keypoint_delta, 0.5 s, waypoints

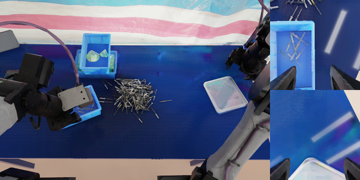R 421 655 398, 6 100 8, 82 0 -57, 68. L -144 594 205, 39 91 16, 42 -2 -91, 43. Camera 690, 5 90 43, 100 -6 0

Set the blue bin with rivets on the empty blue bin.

R500500499496500504504500499 L500560499502500498498500506
